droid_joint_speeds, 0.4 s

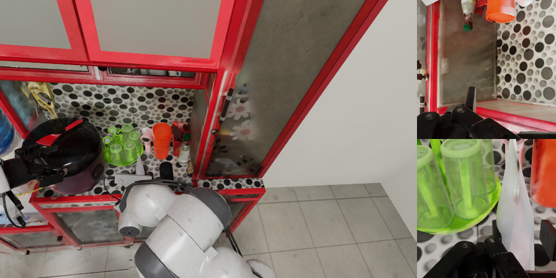R joints 60 30 -21 -125 -124 139 -13, 573 61 96, 91 -5 -40, -8 -99 -6, 42. L joints -43 -76 63 -159 8 151 56, 448 261 415, 62 -69 -37, 74 67 -1, 88. Camera -2 -12 1095, 59 -21 -78, -13 -98 17

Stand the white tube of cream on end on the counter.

[0.00, -0.02, 0.00, 0.00, 0.03, -0.01, -0.02, 0.06, 0.00, -0.01, 0.00, 0.00, 0.00, 0.00, 0.01, 0.00]
